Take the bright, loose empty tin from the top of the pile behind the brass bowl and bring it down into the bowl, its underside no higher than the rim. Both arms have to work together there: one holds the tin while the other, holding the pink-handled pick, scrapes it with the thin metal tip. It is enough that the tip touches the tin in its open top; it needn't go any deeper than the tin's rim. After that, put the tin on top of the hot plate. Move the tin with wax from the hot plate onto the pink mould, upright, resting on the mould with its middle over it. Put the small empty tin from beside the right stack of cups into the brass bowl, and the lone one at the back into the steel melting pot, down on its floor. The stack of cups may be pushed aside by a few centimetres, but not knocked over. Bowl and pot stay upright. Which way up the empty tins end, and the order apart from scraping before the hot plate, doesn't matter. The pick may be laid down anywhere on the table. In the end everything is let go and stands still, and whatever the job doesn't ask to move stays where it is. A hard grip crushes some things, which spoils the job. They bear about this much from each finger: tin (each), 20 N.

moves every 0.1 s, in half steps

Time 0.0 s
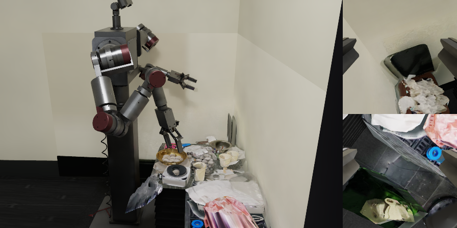C520 R501666574527596499551485415082e441626550 L542652804593535489478532408082e395614820

R503502506502502500500e502502502
R504514524508506503500e505508512
R515526545515512507500e510514523
R525536568521516508500e517520532
R531544589527520509500e521524544
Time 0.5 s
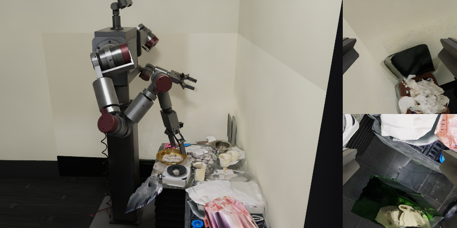C520 R505671583524597507542496409082e445629555 L542652804593535489478532408082e395614820

R536554609530526513500e526528556
R537562625528528515500e533528563
R539566639526526517500e538524570
R534568649524526520500e542522578
R529570658520528520500e545516584
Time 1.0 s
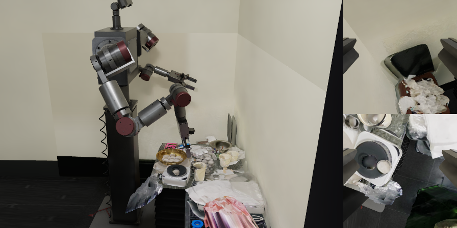C520 R516688615515596523514521403082e454634571 L542652804593535489478532408082e395614820

R521574663512526521500e547510588
R514574657506522519500e550502591
R511570648499522514500e548496592
R508568634493520511500e544490590
R508564618488518505500e541484588
